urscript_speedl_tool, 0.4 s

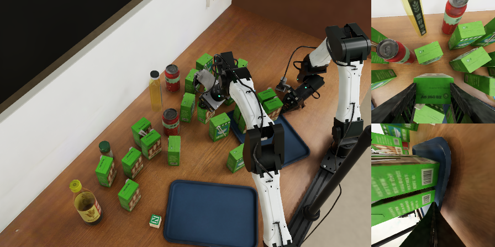R 371 1080 821, -74 48 -47, 40 88 26, 0. L 72 966 780, -41 86 31, 61 0 79, 53. Camera 1101, 0 82 58, 100 0 0

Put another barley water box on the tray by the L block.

speedl(in_tool([0.000, 0.000, 0.000, 0.00, 0.00, 0.00]), a=5) # right
rq_move(255) # right
speedl(in_tool([0.069, -0.088, -0.174, -0.12, 0.05, 0.15]), a=5) # left
rq_move(177) # left
